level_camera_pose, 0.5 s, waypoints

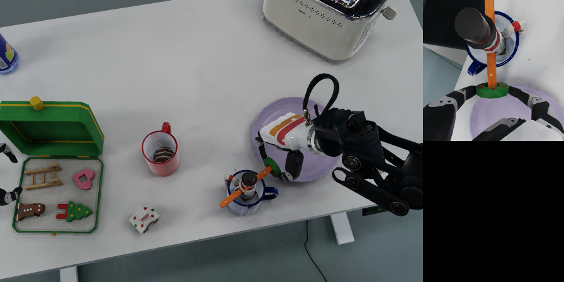R 118 844 285, -14 94 -31, -57 18 80, 41, tips -8 100 205, -9 163 210, -16 119 145, -37 124 145, -55 128 144. L -386 845 266, 37 93 6, -16 0 99, 54, tips -16 108 186, -13 188 188, 1 134 131, 21 141 129, 39 150 128. Camera 948, 0 93 37, 100 0 0
R530711321486594469443518580041t500500500i500500500m500500500r500500500l500500500 L403711316537593506484500599054t500500500i500500500m500500500r500500500l500500500

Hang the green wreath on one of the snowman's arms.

R527711320485594468442518580000 L403711316537593506484500599061t500501500i500499500
